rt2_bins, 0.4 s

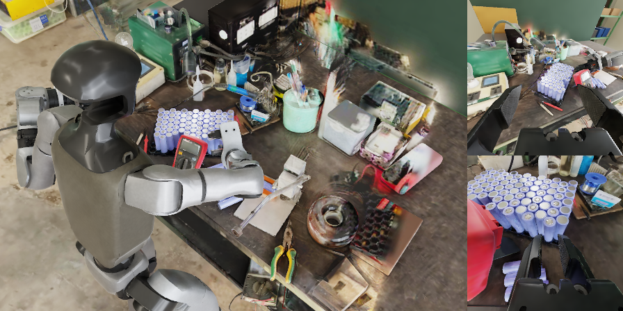R 342 20 60, 44 73 -53, 85 -53 -2, 21. L 166 279 217, 90 -36 -25, -36 -93 3, 82. Camera -266 -571 1030, 47 44 -76, 68 -74 0

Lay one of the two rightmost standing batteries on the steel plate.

0 131 134 127 127 127 129 192 128 128 128 128 128 128 0
